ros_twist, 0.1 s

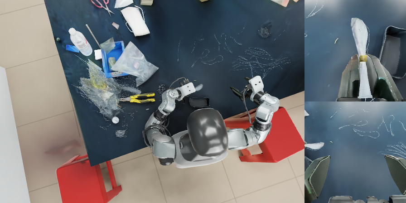R 243 -268 176, 72 35 -60, 41 -91 -3, 82. L 255 -59 61, 17 -78 -60, -98 -22 0, 11. Camera 63 186 1041, 16 -3 -99, -12 -99 1

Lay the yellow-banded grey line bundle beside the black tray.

right_twist: {linear: {x: 0.000, y: 0.000, z: 0.000}, angular: {x: 0.00, y: 0.00, z: 0.00}}
right_gripper: {position: 0.082}
left_twist: {linear: {x: 0.028, y: -0.055, z: -0.049}, angular: {x: 0.22, y: 0.09, z: -0.25}}
left_gripper: {position: 0.000}
